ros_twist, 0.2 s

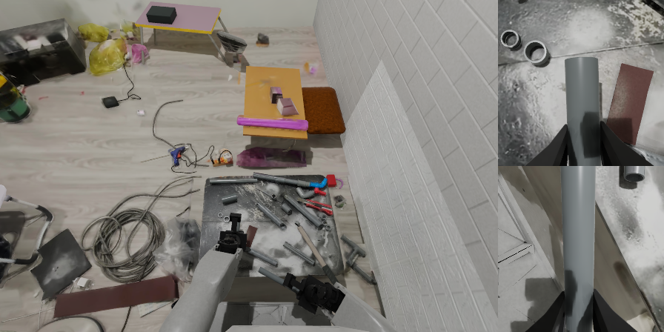R 219 -124 72, 14 29 -95, 89 -45 0, 21. L 422 118 66, 46 -6 -89, -11 -99 1, 25. Base. Camera 160 58 1083, 50 1 -86, 1 -100 0

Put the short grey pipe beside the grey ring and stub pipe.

right_twist: {linear: {x: 0.000, y: 0.000, z: 0.000}, angular: {x: 0.00, y: 0.00, z: 0.00}}
right_gripper: {position: 0.000}
left_twist: {linear: {x: 0.001, y: 0.006, z: 0.000}, angular: {x: 0.00, y: 0.00, z: 0.00}}
left_gripper: {position: 0.000}
cmd_vel: {linear: {x: 0.000, y: 0.000}, angular: {z: 0.00}}
